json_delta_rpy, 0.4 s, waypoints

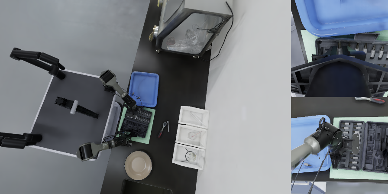R 267 -74 30, 3 35 -94, 100 5 5, 0. L 263 122 43, 1 0 -100, 100 -2 1, 11. Camera 400 -88 1337, -4 25 -97, 98 20 1

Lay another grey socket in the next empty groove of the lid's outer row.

{"right": {"position": {"x": -3.3, "y": -1.6, "z": -10.9}, "rotation": {"roll": -1.0, "pitch": 1.1, "yaw": -0.1}}, "left": {"position": {"x": 3.4, "y": -6.1, "z": 2.9}, "rotation": {"roll": -0.6, "pitch": -1.0, "yaw": -3.2}, "grip": 0.05}}
